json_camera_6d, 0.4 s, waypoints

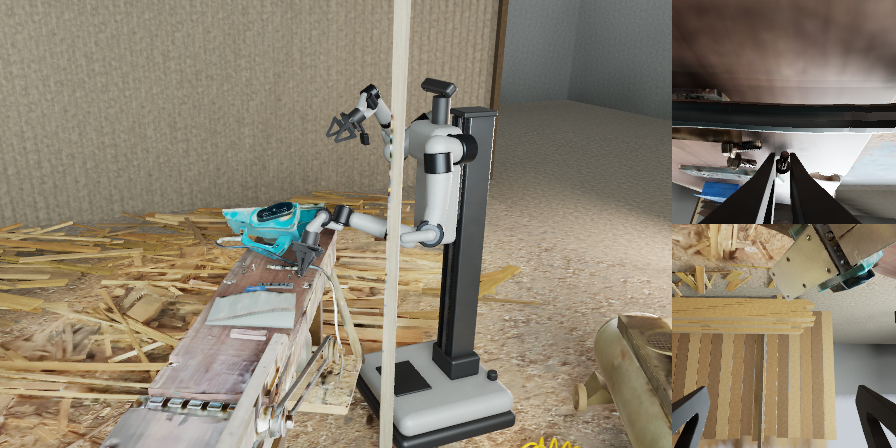R -10 -316 2167, -75 66 -4, 34 34 -88, 89. L -111 155 1915, -24 96 -14, 96 21 -20, 9. Camera 818, 0 -94 -34
{"right": {"position": [-0.010, -0.316, 2.167], "rotation": [0.564, 0.674, 0.477, 0.338, 0.338, -0.878], "gripper": 0.089}, "left": {"position": [-0.111, 0.155, 1.915], "rotation": [0.160, 0.186, 0.969, 0.957, 0.210, -0.199], "gripper": 0.009}}

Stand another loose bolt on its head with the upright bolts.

{"right": {"position": [-0.010, -0.316, 2.167], "rotation": [0.564, 0.674, 0.477, 0.338, 0.338, -0.878], "gripper": 0.089}, "left": {"position": [-0.111, 0.159, 1.910], "rotation": [0.157, 0.184, 0.970, 0.959, 0.206, -0.194], "gripper": 0.008}}
